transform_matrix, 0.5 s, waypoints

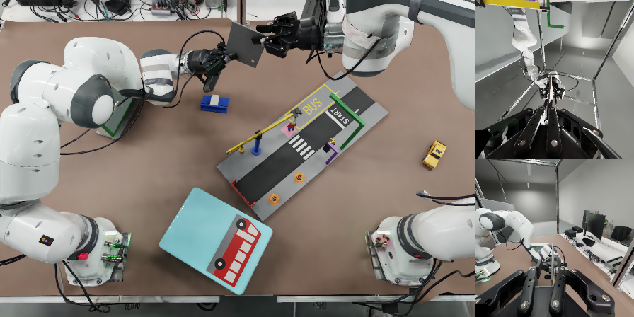R 485 -32 450, 29 90 -32, 95 -31 -2, 34. L 512 37 342, -28 -79 54, 94 -34 0, 3. Camera -80 21 1045, 34 1 -94, 0 -100 -1
right matrix: 0.115 0.950 0.292 0.485 0.300 -0.313 0.901 -0.032 0.947 -0.016 -0.321 0.450; gripper: 0.034
left matrix: -0.184 0.942 -0.282 0.512 -0.506 -0.336 -0.794 0.037 -0.843 -0.003 0.538 0.342; gripper: 0.003

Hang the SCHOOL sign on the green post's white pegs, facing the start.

right matrix: 0.116 0.949 0.294 0.494 0.280 -0.315 0.907 -0.023 0.953 -0.023 -0.302 0.449
left matrix: -0.184 0.942 -0.281 0.512 -0.505 -0.336 -0.795 0.037 -0.843 -0.005 0.537 0.342; gripper: 0.000
